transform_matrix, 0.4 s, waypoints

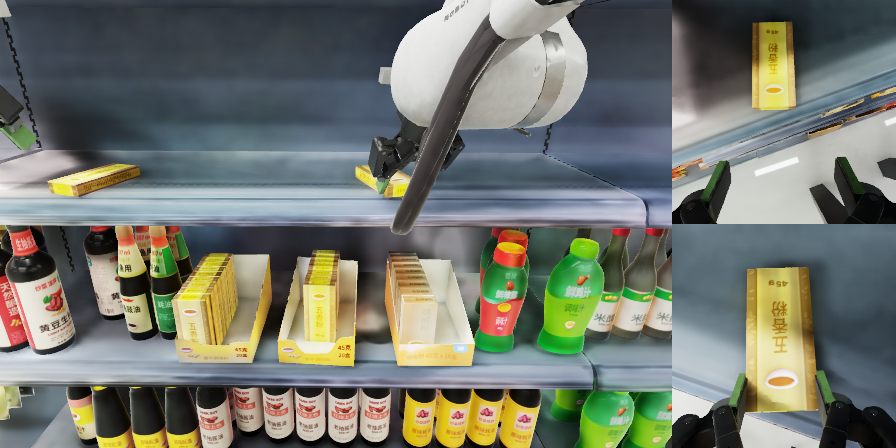R 551 -70 338, 53 21 -82, 35 -94 -1, 56. L 462 475 417, 50 -16 -85, -31 -95 0, 86. Camera -74 27 520, 93 1 -37, 1 -100 0
right matrix: 0.770 0.349 0.533 0.551 0.281 -0.937 0.208 -0.070 0.573 -0.011 -0.820 0.338; gripper: 0.056
left matrix: 0.808 -0.305 0.505 0.462 -0.260 -0.952 -0.159 0.475 0.529 -0.003 -0.849 0.417; gripper: 0.086

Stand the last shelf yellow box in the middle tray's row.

right matrix: 0.770 0.355 0.531 0.543 0.289 -0.935 0.205 -0.073 0.569 -0.005 -0.822 0.358; gripper: 0.043
left matrix: 0.807 -0.306 0.505 0.462 -0.261 -0.952 -0.160 0.475 0.529 -0.002 -0.848 0.417
